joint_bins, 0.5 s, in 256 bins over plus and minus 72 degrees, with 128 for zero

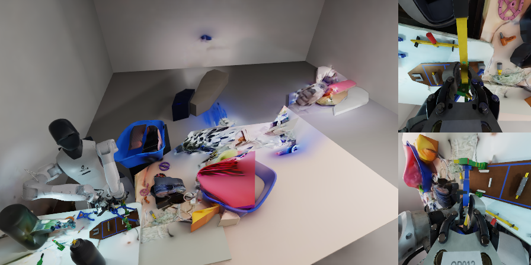R joints -154 77 150 -95 108 29 -9, 478 109 253, 44 53 -72, -14 -75 -64, 11. L joints -42 -95 82 -87 93 3 59, 396 188 185, -25 6 -97, 19 98 1, 16. Camera 1532 217 1658, -66 42 -62, 53 85 0

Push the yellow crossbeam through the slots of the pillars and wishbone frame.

128 128 128 128 128 128 128 0 128 128 128 128 128 128 128 86
